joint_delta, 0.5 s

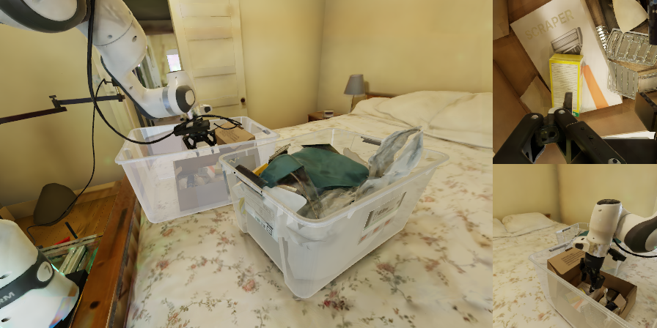R joints 16 26 31 -115 -28 146 -8, 447 464 85, 15 10 -98, -95 28 -12, 66. Camera 394 -385 431, 24 86 -45, 95 -31 -8

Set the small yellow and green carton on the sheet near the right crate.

R525608456590453512504499
